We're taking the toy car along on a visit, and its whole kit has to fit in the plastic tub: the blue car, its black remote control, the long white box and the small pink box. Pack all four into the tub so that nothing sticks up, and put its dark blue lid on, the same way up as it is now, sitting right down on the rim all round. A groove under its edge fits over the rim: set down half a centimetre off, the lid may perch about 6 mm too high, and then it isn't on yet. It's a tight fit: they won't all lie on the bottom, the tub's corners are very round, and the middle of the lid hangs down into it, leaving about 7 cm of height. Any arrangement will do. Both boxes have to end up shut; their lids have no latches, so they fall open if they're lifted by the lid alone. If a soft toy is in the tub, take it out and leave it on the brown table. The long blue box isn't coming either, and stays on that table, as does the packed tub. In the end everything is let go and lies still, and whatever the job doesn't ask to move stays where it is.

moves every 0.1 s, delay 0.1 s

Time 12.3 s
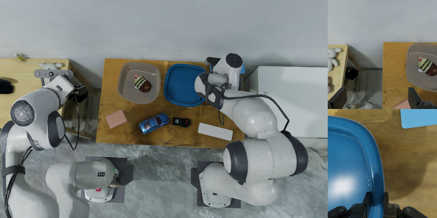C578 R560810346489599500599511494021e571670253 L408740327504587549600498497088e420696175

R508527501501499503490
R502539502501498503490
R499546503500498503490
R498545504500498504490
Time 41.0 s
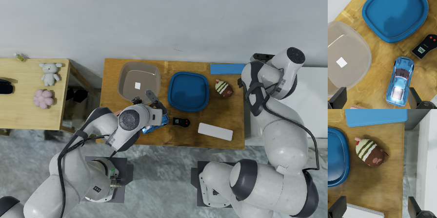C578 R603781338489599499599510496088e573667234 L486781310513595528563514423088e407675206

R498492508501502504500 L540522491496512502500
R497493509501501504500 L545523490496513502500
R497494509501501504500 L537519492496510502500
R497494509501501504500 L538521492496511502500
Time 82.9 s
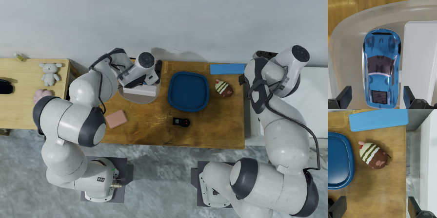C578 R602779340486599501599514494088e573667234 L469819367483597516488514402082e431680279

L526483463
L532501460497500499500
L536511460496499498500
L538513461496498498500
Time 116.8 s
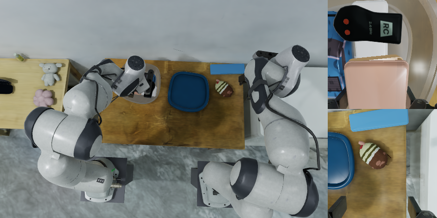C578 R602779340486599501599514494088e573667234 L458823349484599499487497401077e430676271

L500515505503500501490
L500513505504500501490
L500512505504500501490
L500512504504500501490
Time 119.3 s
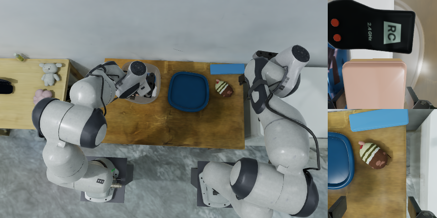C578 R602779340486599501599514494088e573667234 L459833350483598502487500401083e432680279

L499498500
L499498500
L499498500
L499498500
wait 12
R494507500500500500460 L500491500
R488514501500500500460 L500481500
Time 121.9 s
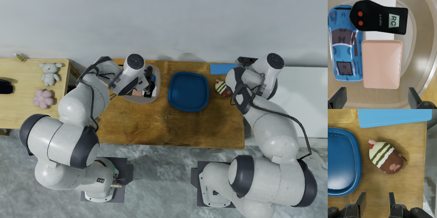C578 R588795340487599501599513496036e573668239 L456812352481598504490502401088e428673264

R470535510499503502500 L492481492498489496500
R466539510499503502500 L488482492498486496500
R472533508499503501500 L490485494499488497500
R471535508498502501500 L488483494499486497500
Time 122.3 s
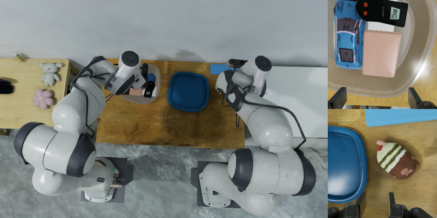C578 R580804342487599502599513497036e573669245 L452806351482598502499502400088e427671259

R469536509498502501500 L486481494500483496500
R467538509498503502500 L485480494500481496500
R468537508498503502500 L479475494500478495500
R471534507498503502500 L475471493500475495500
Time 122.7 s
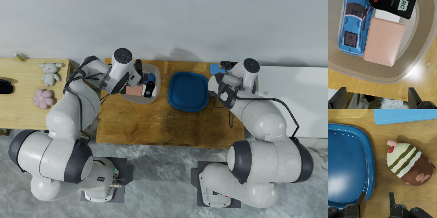C578 R573812343487599501599513497036e573670252 L446801350483598501514504401088e425669254

R480525506499503501500 L472467492501473495500
R487516506499503501500 L470465492501472495500
R492509505499503501500 L472466492502472494500
R493505505499503501500 L476469493501474494500
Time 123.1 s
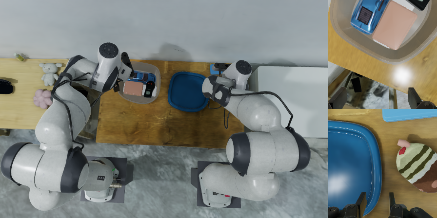C578 R568818343487599501599513497036e573672257 L435792349485599499539505408088e423668246

R494504505499503501500 L484476494501479495500
R494504505499503501500 L489481495500483495500
R494504505 L493485496500485495500
R495504505 L495487497500487495500
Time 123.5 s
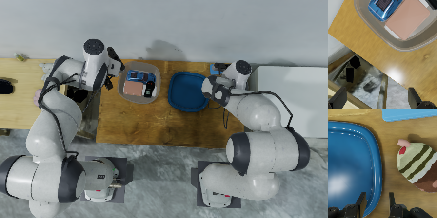C578 R568819343487599501599513495036e573672258 L427785348487599498558506418088e421667240

R496503504 L496488498500489495500
R498503503 L498489498500490495500
R500501502 L502491498499492495500
L503491499499493496500
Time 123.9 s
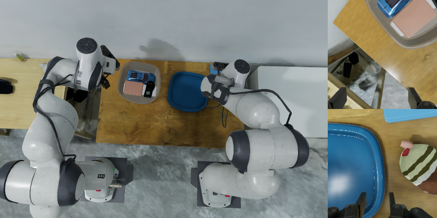C578 R566820345486599500599514494036e573672259 L423782347488599498566507425088e421667237

L503492499499494496500
R501499499 L502491500500493496500
R501499498 L502490501500493495500
R501499498 L503492501500495495500
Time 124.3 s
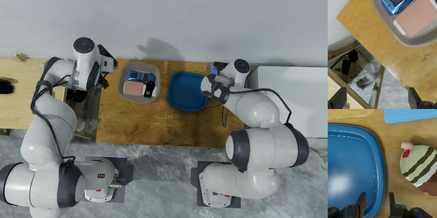C578 R566820345486599500599514494036e573673260 L422780346488599498569507428088e421667236

R501499498 L506494501499496496500
R501499498 L508495501499498496500
R501499498 L509497501499498496500
R501499498 L509497502499498496500
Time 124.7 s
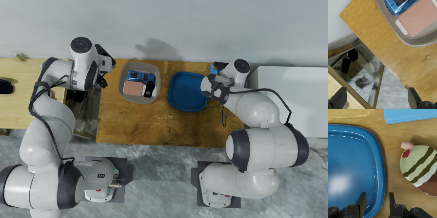C578 R566820345486599500599514494036e573673260 L420779346489599498571507430088e421667235

R501499498 L509497502499498496500
R501499498 L507496502499499497500
R501499498 L505496502
R501499498 L504497503
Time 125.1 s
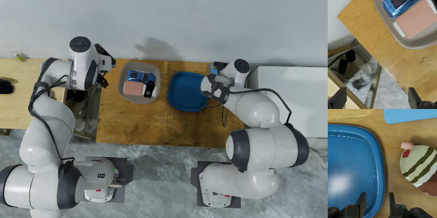C578 R566820345486599500599514494036e573673260 L422779346491600497573505432088e421667235

R501499498 L503499502
R501499498 L502501501
R501499498 L502502501
R501499498 L501502501
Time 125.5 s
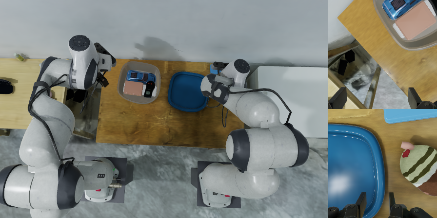C578 R566820345486599500599514494036e573673260 L422778347492600497573504432088e421667235

R501498499 L501502501
R501498499 L500502501
L500502501
L499502501
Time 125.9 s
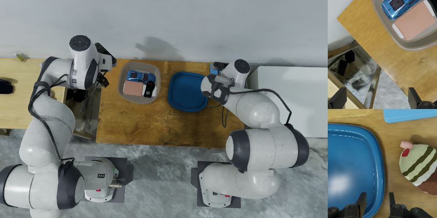C578 R567820345486599500599514494036e573672259 L423778346492600497572504431088e421667235

L499502501
hold
hold
hold
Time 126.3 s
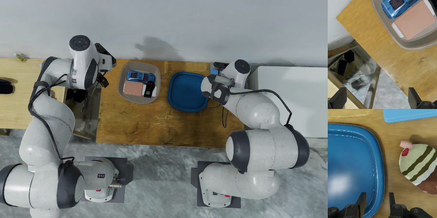C578 R567819344486599501599514494036e573672259 L423779346492600497572504431088e421667236

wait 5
R498509501
R497517501
R495527502
R494535504501499500500
R493532505
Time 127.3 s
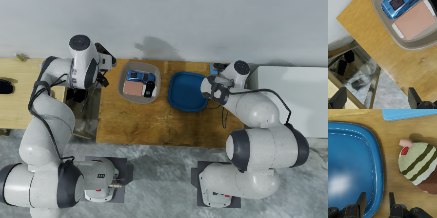C578 R567822344487599501599513494036e573673260 L423778347492600497572504431088e421667236

R492530505
R492527505
R492523506
R493521507
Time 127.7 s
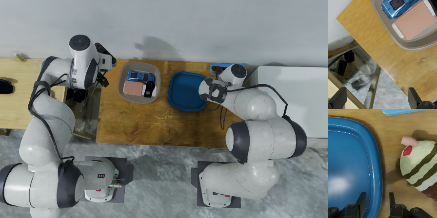C578 R566829343487599501599513494036e574675266 L423778347492600497572504431088e421667236

R493518507
R493517507
R493516508
R493514508
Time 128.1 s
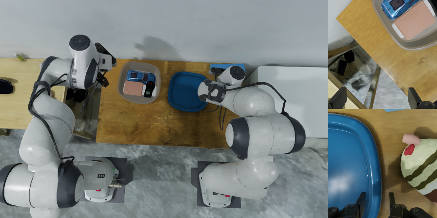C578 R566832343487599501599513494036e574677269 L423778347492600497572504431088e421667236

R493513509
R493512509500499501495
R493511509500499501495
R493510509500499501491
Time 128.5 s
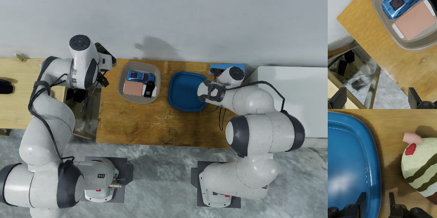C578 R566834343487599501599513494034e575678271 L423778347492600497572504431088e421667236

R493510509
R493509509
R493509509
R493509509
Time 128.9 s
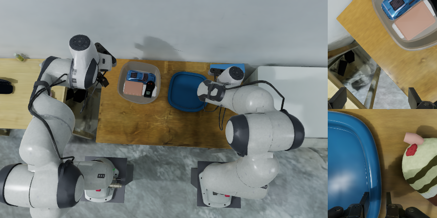C578 R566835343487599500599513495027e575678271 L423778347492600497572504431088e421667236

R493509508
R494508507501500501495
R496507505501500501495
R499504503500500500492
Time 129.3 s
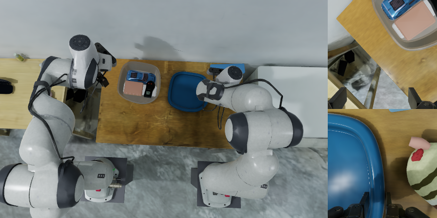C578 R564836345486599501599514495025e575679273 L423778347492600497572504431088e421667236

hold
R501498500
R501498499
R501498498500500500493
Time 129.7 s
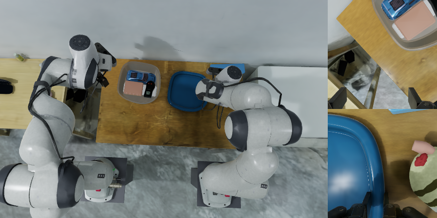C578 R563838346486599501599514495021e575680275 L423778347492600497572504431088e421667236

R502498498500500500493
R502498498500500500479
R502499498500500500479
R501499498500500500479
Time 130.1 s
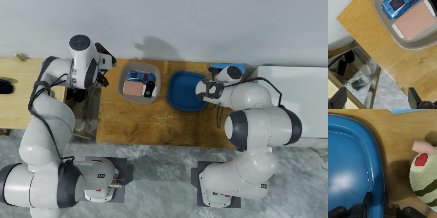C578 R563838346486599501599514495021e575680275 L423778347492600497572504431088e421667236

R502499498
R502499498
R501499498
R501499498
R501499498
R501499498
R501499498
R501499498
R500498498
R500499498
R499499499
hold
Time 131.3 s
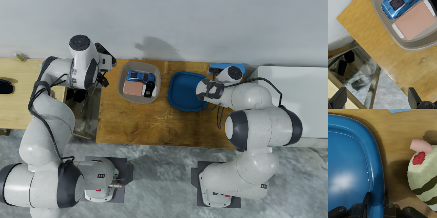C578 R564838345486599501599514495021e575680275 L423779347492600497572504431088e421667236

hold
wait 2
R499490501
R499481500
R499468500
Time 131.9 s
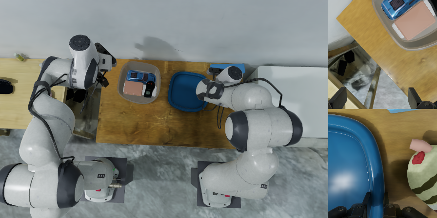C578 R564837345486599501599514495021e575679273 L423779347492600497572504431088e421667236

R499458499
R496443498
R494432498
R476433498
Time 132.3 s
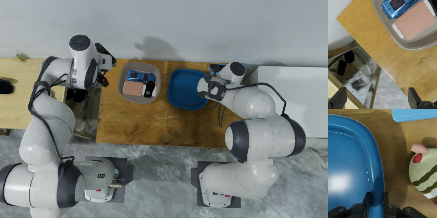C578 R563825346484599501599516497021e573675265 L423779347492600497572504431088e421667236

R460438499500502498490
R449458500499502497490
R446477500499502497490
R449491503499502498490
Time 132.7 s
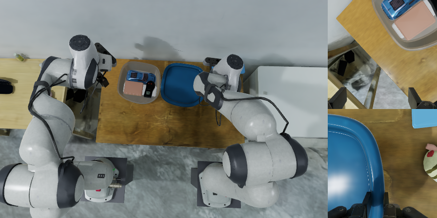C578 R552807346484599502599516496021e569670251 L423779347492600497572504431088e421667236

R464499505
R466501508
R463500512
R455499514
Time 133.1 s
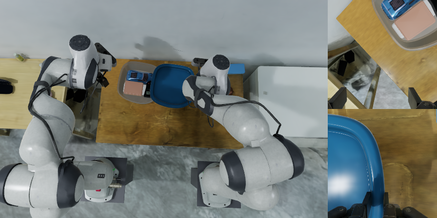C578 R539805344484599501599516496021e567669248 L423779347492600497572504431088e421667236

R460501514
R458502514
R456504515
R452504516
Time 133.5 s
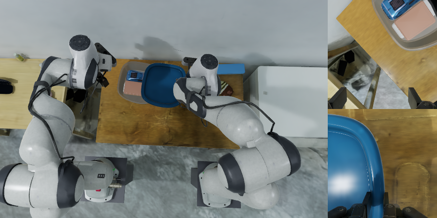C578 R528803344485599502599515496021e565670249 L423779347492600497572504431088e421667236

R458504516
R456505516
R455505516
R450504516
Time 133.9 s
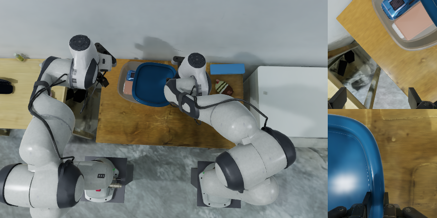C578 R516802345485599502599515496021e563670252 L423779347492600497572504431088e421667236

R456505515
R458508515
R462512514
R465514514
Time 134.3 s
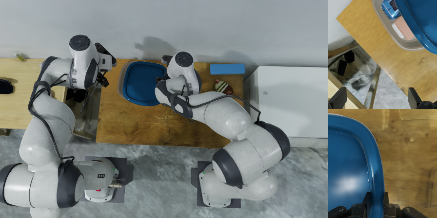C578 R504802346485599502599515496021e561672256 L423779347492600497572504431088e421667236

R467514514
R471513514
R476511514
R481512514
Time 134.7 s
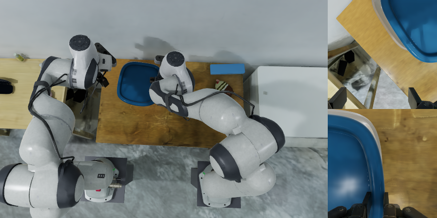C578 R497804346485599501599515496021e560673260 L423779347492600497572504431088e421667236

R485514513
R487515513
R487517513
R487517513
